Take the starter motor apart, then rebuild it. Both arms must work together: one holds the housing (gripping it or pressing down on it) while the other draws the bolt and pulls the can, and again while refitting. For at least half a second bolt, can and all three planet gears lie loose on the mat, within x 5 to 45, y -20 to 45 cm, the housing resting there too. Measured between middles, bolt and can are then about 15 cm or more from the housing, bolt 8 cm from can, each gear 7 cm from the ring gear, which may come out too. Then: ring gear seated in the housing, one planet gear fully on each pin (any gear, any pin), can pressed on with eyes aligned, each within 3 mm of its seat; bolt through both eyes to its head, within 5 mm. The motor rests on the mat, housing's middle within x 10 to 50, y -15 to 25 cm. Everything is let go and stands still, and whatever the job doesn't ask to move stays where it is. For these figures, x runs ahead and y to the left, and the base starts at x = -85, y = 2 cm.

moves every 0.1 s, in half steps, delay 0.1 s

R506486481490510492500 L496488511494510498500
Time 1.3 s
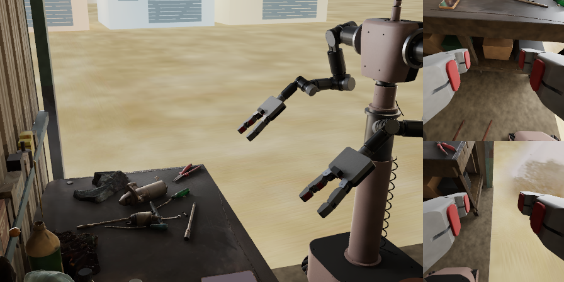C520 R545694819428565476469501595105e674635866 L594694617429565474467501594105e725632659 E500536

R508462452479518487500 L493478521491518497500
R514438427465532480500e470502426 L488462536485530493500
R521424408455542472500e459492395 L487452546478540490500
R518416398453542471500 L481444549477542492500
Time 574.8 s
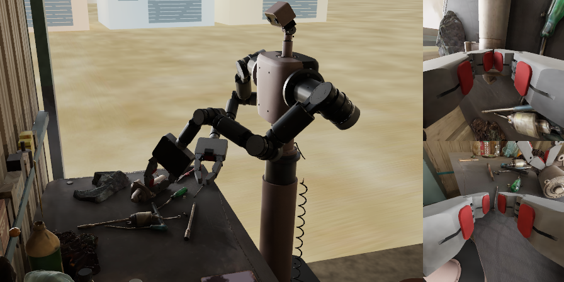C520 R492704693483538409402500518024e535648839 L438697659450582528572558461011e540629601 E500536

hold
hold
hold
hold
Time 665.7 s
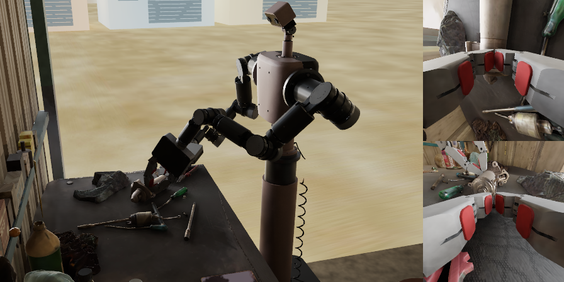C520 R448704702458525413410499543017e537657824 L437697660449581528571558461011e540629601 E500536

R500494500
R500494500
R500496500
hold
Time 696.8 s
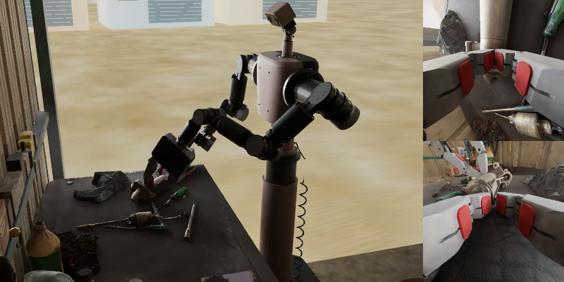C520 R443706694467520408407509535015e522655816 L437697660449581528571558461011e540629601 E500536

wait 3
R501502502
R503502503
R505500505
R506498510
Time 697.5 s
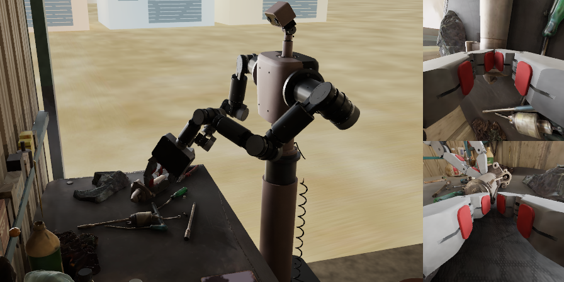C520 R443706695467520408407509535020e522655816 L437697660449581528571558461011e540629601 E500536

R505498512
R507500514
R504500509
hold
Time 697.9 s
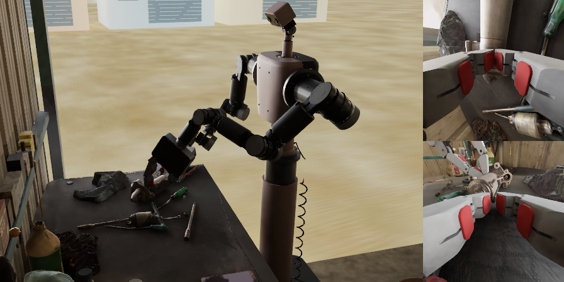C520 R444705697468520408407509535020e523655818 L437697660449581528571558461011e540629601 E500536

hold
hold
R499502502
R497500503
R497498503500500500492
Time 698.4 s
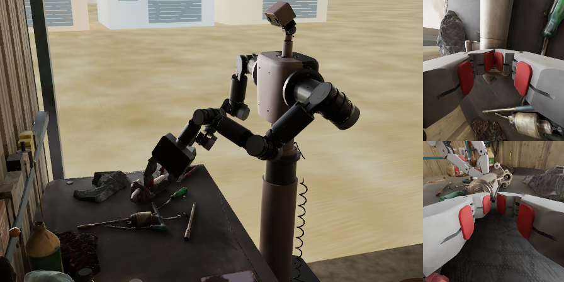C520 R445705697468520407407509535021e523655818 L437697660449581528571558461011e540629601 E500536

R497500505500500500491
R494500498
R494500492
R496500493
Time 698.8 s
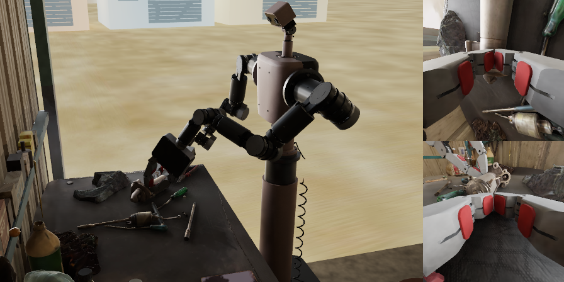C520 R444705698468520408407509535008e523655818 L437697660449581528571558461011e540629601 E500536

R495500495
R497500495
R497500495
R497500495
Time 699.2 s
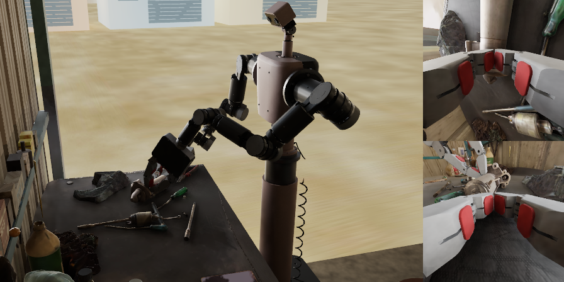C520 R443705696468520408407509535009e522655817 L437697660449581528571558461011e540629601 E500536

R499500496
R497500497
R497500497
R497500495
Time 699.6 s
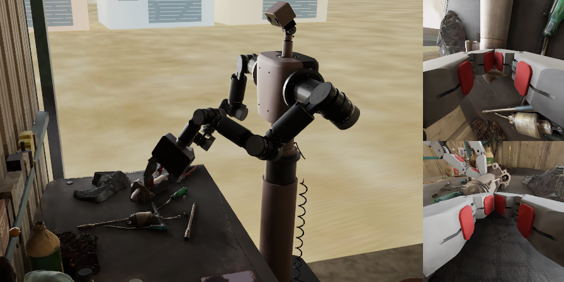C520 R442705695468520407407509535009e521655816 L437697660449581528571558461011e540629601 E500536

R497500495
hold
hold
hold
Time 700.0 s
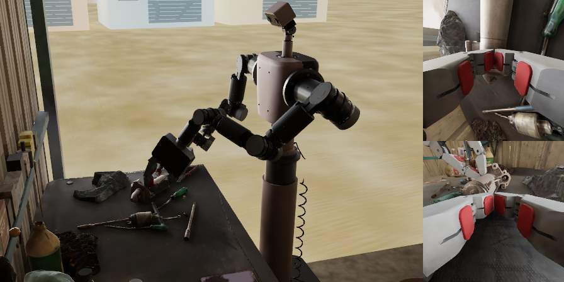C520 R442705694468520407407509535009e521655815 L437697660449581528571558461011e540629601 E500536

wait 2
R499500498
hold
R499500498
R497500497
R497500497
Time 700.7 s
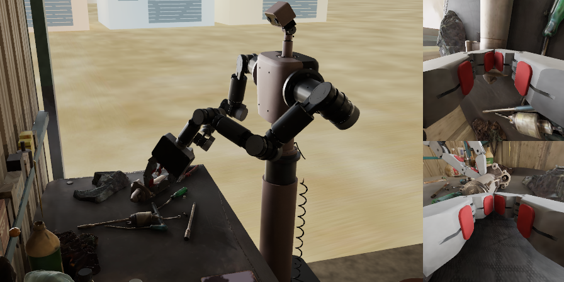C520 R441705694467520408407509535009e521655815 L437697660449581528571558461011e540629601 E500536

hold
hold
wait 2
R502498507
R505496514
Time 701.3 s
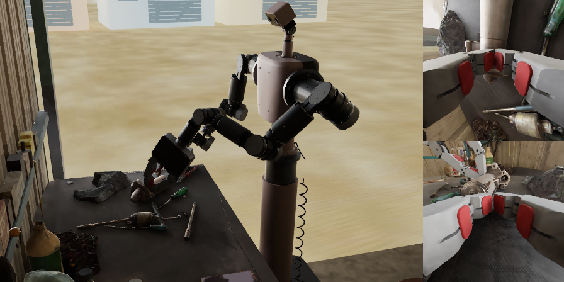C520 R441705695467520408407509535009e521655815 L437697660449581528571558461011e540629602 E500536

R506494518500500500514
R507494522500500500514
R506494524502500501521
R506492526502500501522
